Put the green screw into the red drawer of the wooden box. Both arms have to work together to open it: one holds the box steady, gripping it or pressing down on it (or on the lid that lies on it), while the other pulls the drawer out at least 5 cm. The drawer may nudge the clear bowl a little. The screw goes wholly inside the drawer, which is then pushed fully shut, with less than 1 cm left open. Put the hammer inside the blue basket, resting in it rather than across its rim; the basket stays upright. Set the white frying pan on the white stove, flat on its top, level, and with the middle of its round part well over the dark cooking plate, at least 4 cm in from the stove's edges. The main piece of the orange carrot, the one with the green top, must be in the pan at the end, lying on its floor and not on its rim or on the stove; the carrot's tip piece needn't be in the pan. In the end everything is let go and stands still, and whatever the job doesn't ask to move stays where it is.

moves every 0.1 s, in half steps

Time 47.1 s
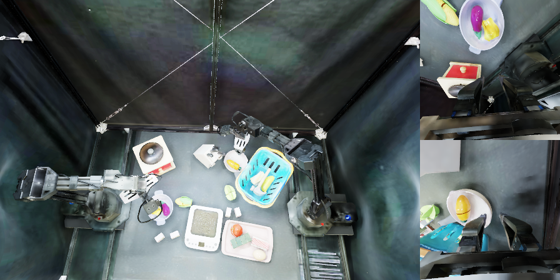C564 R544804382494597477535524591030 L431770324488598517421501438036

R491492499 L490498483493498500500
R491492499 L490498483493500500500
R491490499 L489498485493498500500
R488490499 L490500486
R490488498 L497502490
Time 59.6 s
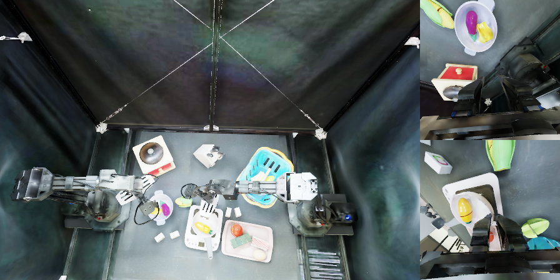C564 R504794304493597477534524591004 L429769321488599512422498437036

R498514499
R498516499
R498514499
R500518500
R500500500
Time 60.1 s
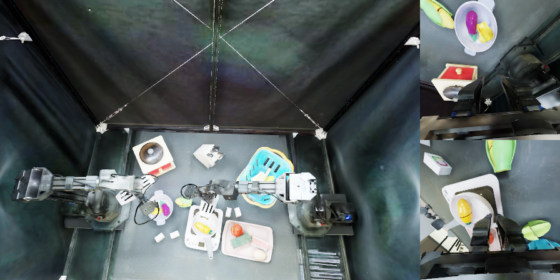C564 R504795304492597477534524591004 L429769321488599512422498437036

R500500500
hold
hold
hold
R497500500500500503523
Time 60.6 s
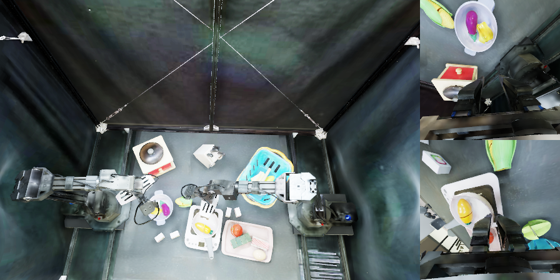C564 R504795304493597477534524591007 L429769321488599512422498437036

R497500500500500503523
R497498500502500501517
hold
R502486504
R501472506
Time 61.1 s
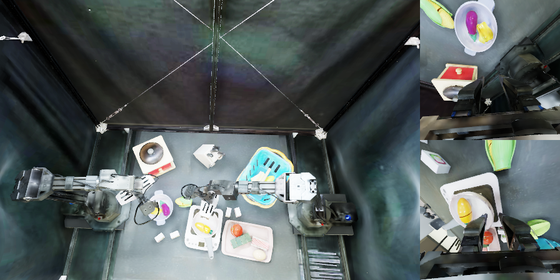C564 R505795304494597477533523591026 L429769321488599512422498437036

R500454510
R496432517
R494412523500504507507
R496400527500504507507
R497394532501504506511
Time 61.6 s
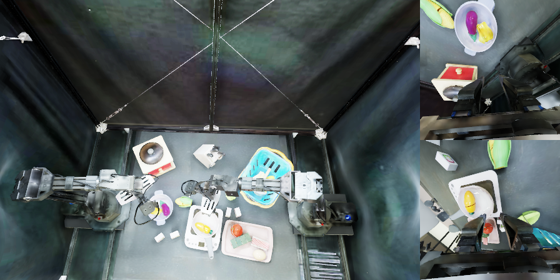C564 R506785306495597477532524592032 L429769321488599512422498437036

R498392530501504506508
R498424520499502504505
R496454512
R494476508
R493480507501504506500
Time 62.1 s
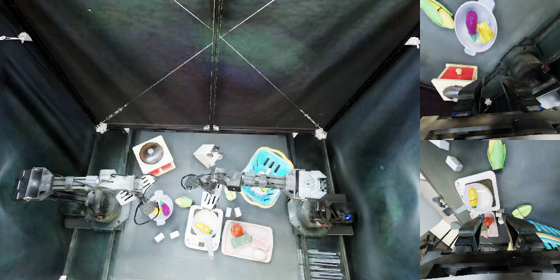C564 R507773309495597476532524592040 L429769321488599512422498437036

R493482507501504506500
R494484505
R494486505
R495486507
R497486505
R497488505
R497488505
R495488504
R495488507
R497490505
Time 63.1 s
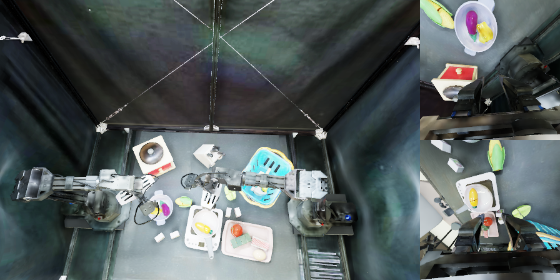C564 R506772309494597477533524591040 L429769321488599512422498437036

R497492505
R496492502
R498492503
R498494503
R498492503
R498492503
R498492503
R498492503
R498494503
R498492503
R498492503
R498494503
R497496500
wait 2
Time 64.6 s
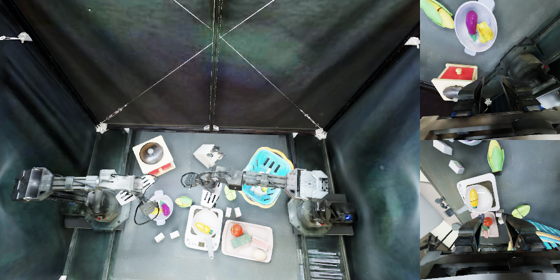C564 R506771309493597477533524591040 L429769321488599512422498437036

hold
hold
hold
hold
hold
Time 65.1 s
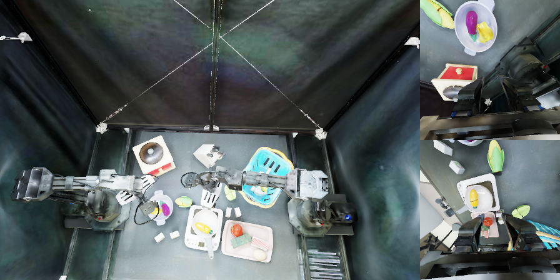C564 R506771309493597477533524591040 L429769321488599512422498437036

hold
hold
hold
hold
hold
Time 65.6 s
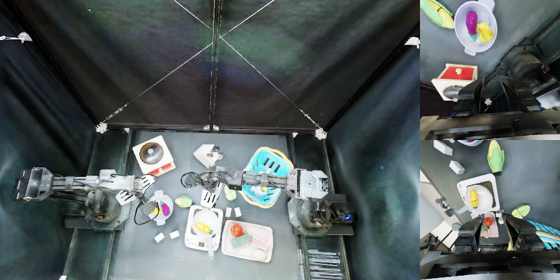C564 R506771309493597477533524591040 L429769321488599512422498437036

done
